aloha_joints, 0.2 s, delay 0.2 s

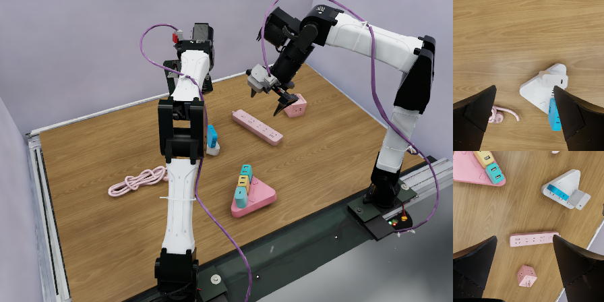R joints 35 93 102 -74 -23 -76, 281 -67 257, 7 53 -84, 88 36 30, 76. L joints -33 134 139 -58 -27 -16, 511 76 183, 67 11 -73, -3 -98 -18, 80. Camera -342 371 837, 62 -33 -71, -46 -89 1
[-0.569, 2.347, 2.433, -1.015, -0.478, -0.281, 0.98, 0.607, 1.615, 1.773, -1.286, -0.399, -1.332, 0.93]

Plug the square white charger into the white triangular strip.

done
